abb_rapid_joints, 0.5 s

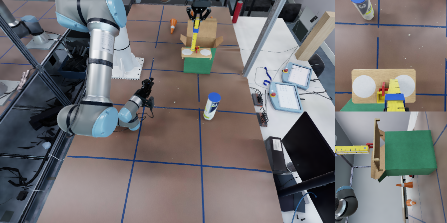R joints 9 -101 88 55 72 95, 265 -352 208, 39 92 0, 0 0 -100, 35. L joints -45 -184 -69 -53 -120 33, 520 -140 475, -1 0 -100, -100 -2 1, 23. Camera 421 -1128 995, -4 57 -82, 100 7 0
T_ROB_R: MoveAbsJ [8.5,-101.1,87.7,55.5,72.5,95.5], vmax, fine, tool0;
T_ROB_R: g_MoveTo 34.8;
T_ROB_L: MoveAbsJ [-44.7,-183.8,-68.8,-53.5,-120.3,32.6], vmax, fine, tool0;
T_ROB_L: g_MoveTo 22.9;

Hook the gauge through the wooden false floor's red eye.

T_ROB_L: MoveAbsJ [-53.0,-173.5,-81.3,-46.9,-124.9,44.9], vmax, fine, tool0;
T_ROB_L: g_MoveTo 0.2;
